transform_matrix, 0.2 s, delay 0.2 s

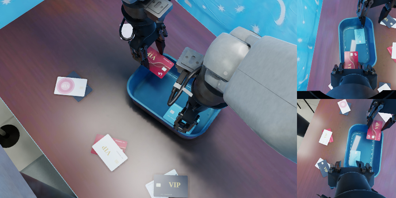R 398 -90 116, -11 15 -98, 93 37 -5, 60. L 450 73 111, 9 -17 -98, -98 -17 -6, 53. Camera 174 -230 846, 24 29 -93, 76 -65 0
right matrix: -0.353 0.929 -0.114 0.398 0.919 0.367 0.146 -0.090 0.178 -0.053 -0.983 0.116; gripper: 0.060
left matrix: 0.152 -0.985 0.086 0.450 -0.971 -0.165 -0.173 0.073 0.184 -0.058 -0.981 0.111; gripper: 0.053

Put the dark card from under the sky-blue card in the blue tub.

right matrix: -0.651 0.748 -0.129 0.315 0.738 0.664 0.121 -0.165 0.177 -0.016 -0.984 0.083; gripper: 0.075
left matrix: 0.185 -0.976 0.115 0.454 -0.968 -0.202 -0.152 0.024 0.172 -0.083 -0.982 0.106; gripper: 0.042
